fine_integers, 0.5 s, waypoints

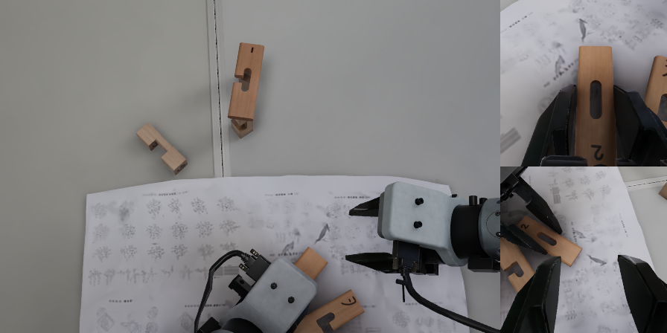R 258 -108 82, 3 78 -63, 100 -4 -1, 41. L 211 -51 13, 63 -43 -64, -57 -82 0, 28. Camera 117 -12 708, 31 3 -95, 10 -99 0
25831,-10849,8214,-17330,-16572,-8179,4068,21114,-5075,1293,25215,-7908,11738,2777

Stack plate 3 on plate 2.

18901,-10333,4402,-11629,-20210,-5291,4738,30294,704,9576,26791,-4869,12478,0
